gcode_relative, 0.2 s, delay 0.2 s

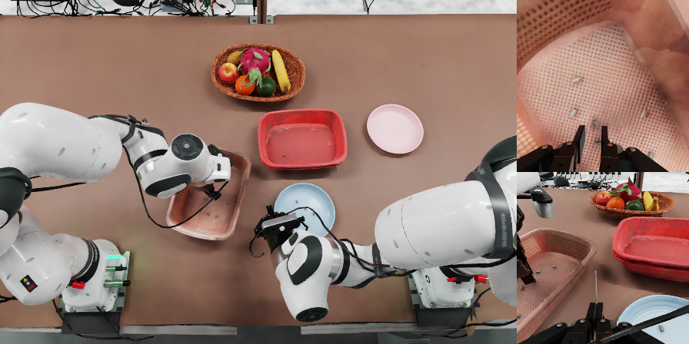R 136 -11 115, 79 21 -57, 26 -96 1, 4. L 223 189 35, 1 0 -100, -70 -71 -1, 22. Camera -89 23 1049, 35 0 -94, -1 -100 0

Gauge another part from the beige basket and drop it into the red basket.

T1 G91 G1 X0.0 Y0.0 Z0.0 A0.0 B0.0 C0.0 S0.0
T2 G91 G1 X-0.1 Y0.3 Z-4.2 A0.0 B0.0 C0.0 S21.1
